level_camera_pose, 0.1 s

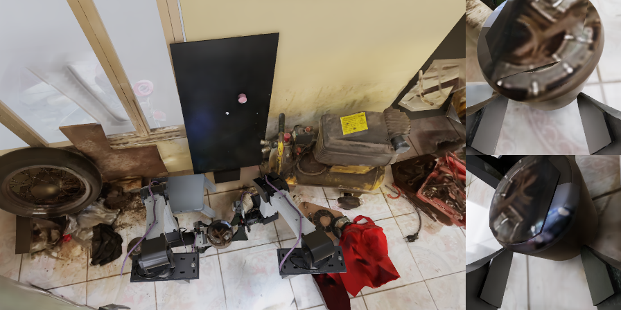R 12 1351 303, -92 30 -26, -8 52 85, 86. L -98 1363 284, 92 35 20, 13 21 -97, 87. Camera 1413, 1 89 46, 100 -1 0
R503838326408530474492552585086 L476841321592535520513521403087

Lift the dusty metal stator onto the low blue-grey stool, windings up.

R503839325408531474492550586087 L476841320592534519513520403087
